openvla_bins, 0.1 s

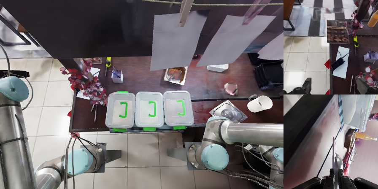R 626 185 973, -43 -63 65, -42 -50 -76, 11. L -542 -86 644, 0 -12 99, 100 -3 0, 88. Camera 1094, 0 -35 -94

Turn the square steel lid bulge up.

128 131 131 131 123 133 0 128 128 128 128 128 128 255
